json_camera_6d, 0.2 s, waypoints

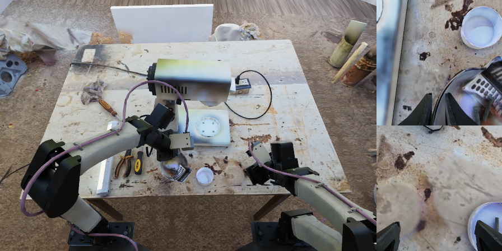R 247 156 850, -30 5 95, 85 -45 28, 68. L -40 99 823, 46 40 79, 9 86 -49, 11. Camera 856, -2 -55 -84
{"right": {"position": [0.247, 0.156, 0.850], "rotation": [-0.440, -0.893, -0.091, 0.848, -0.447, 0.285], "gripper": 0.068}, "left": {"position": [-0.040, 0.099, 0.823], "rotation": [0.882, -0.300, -0.364, 0.090, 0.865, -0.495], "gripper": 0.011}}

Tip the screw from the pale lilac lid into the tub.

{"right": {"position": [0.264, 0.150, 0.845], "rotation": [-0.466, -0.847, -0.256, 0.780, -0.530, 0.333], "gripper": 0.077}, "left": {"position": [-0.038, 0.084, 0.824], "rotation": [0.900, -0.300, -0.316, 0.131, 0.879, -0.459], "gripper": 0.000}}
